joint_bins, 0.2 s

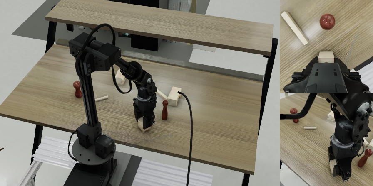R joints -20 -5 53 0 41 18, 186 -73 32, 0 -1 -100, -64 -77 1, 29. Camera -591 -293 839, 73 22 -65, 28 -96 0

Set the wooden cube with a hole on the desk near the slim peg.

128 128 128 128 129 129 75
